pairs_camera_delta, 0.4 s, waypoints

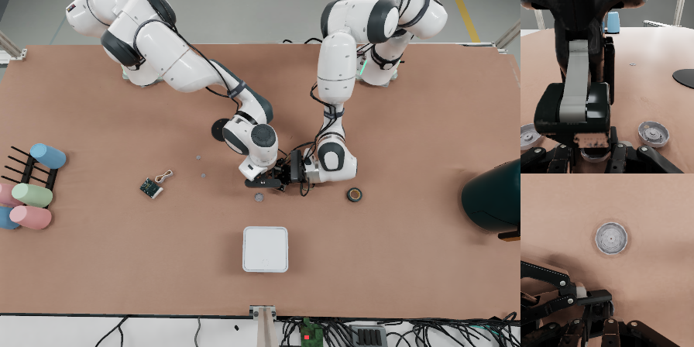R 14 10 1097, 0 33 94, -100 -2 1, 16. L 11 14 1105, -94 9 34, 3 -94 33, 35. Camera 1061, -1 -33 -94

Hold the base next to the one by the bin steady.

R: position x=-1 y=+0 z=+0 rotation rx=+0.1 ry=+0.2 rz=+0.1 grip=+15 | L: position x=+1 y=+0 z=+0 rotation rx=+0.3 ry=+0.2 rz=-0.4 grip=-34
